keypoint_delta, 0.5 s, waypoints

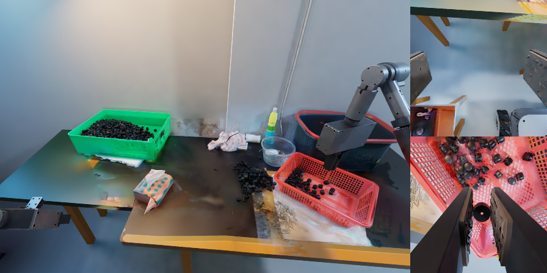R 415 438 486, -1 100 1, 95 0 33, 13. L -456 527 348, -2 83 55, 100 2 1, 78. Base. Camera 606, 0 55 83, 100 0 0

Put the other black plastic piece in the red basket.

R521494493505500503496500499 L500500500499501500499501500 B500500498
